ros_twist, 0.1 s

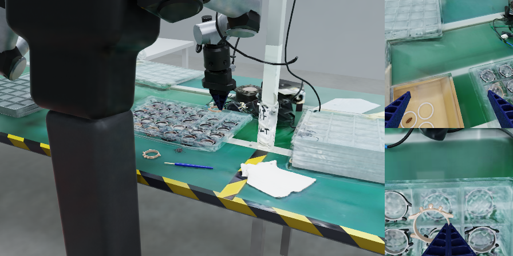R 490 -117 57, 26 -1 -97, -3 -100 1, 3. L 441 325 226, 78 -20 -60, -25 -97 0, 103. Camera -707 -632 524, 82 43 -39, 47 -88 0

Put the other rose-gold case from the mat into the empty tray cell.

right_twist: {linear: {x: 0.017, y: -0.007, z: -0.011}, angular: {x: 0.00, y: 0.00, z: 0.00}}
right_gripper: {position: 0.000}
left_twist: {linear: {x: 0.000, y: 0.000, z: 0.000}, angular: {x: 0.00, y: 0.00, z: 0.00}}
left_gripper: {position: 0.103}
